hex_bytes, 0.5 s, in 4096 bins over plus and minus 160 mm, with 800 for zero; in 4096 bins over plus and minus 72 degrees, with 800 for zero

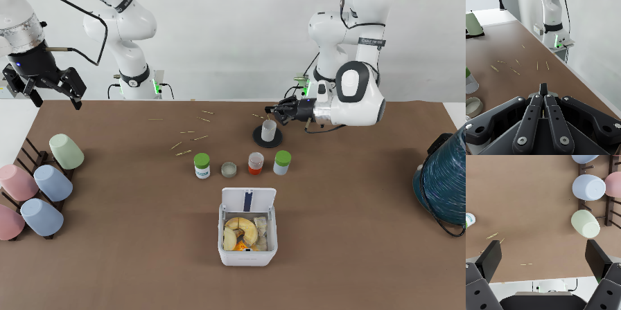R -383 518 512, 0 100 -1, -100 0 8, 88. L 138 747 739, -82 41 39, 43 1 90, 1. Camera 889, 2 81 59, 100 -2 0

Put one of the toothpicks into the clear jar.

8008008008008008000006A18078528007FA7F8D03
